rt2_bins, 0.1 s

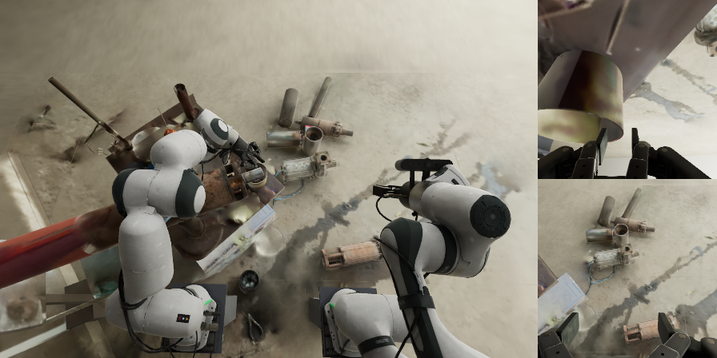R 351 -368 410, 50 0 -86, -1 -100 -1, 89. L 598 57 88, -24 -67 -70, 95 -32 -2, 32. Camera 55 -12 1121, 41 2 -91, 2 -100 -2

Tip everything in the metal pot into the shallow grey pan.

0 128 128 128 128 128 128 0 128 128 126 128 128 128 165
